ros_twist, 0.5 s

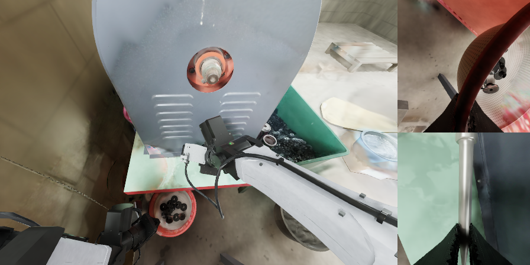R 386 -61 68, 35 18 -92, 92 -23 31, 12. L 212 132 -90, 30 -41 -86, 50 -70 51, 10. Camera 176 2 551, 57 -9 -82, -9 -99 5

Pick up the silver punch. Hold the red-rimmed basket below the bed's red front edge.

right_twist: {linear: {x: -0.034, y: -0.064, z: -0.028}, angular: {x: 0.11, y: 0.28, z: -0.25}}
right_gripper: {position: 0.000}
left_twist: {linear: {x: -0.054, y: 0.018, z: 0.027}, angular: {x: -0.01, y: 0.00, z: -0.50}}
left_gripper: {position: 0.000}
